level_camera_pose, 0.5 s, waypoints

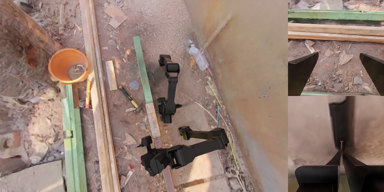R 140 962 50, -15 99 1, 11 2 -99, 3. L -17 677 -218, -74 64 -20, -26 1 97, 86. Camera 957, 0 98 17, 100 0 0
R535741262485599501511502401003 L496669195426564480474501597086

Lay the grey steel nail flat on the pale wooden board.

R534707263490600499455495411000
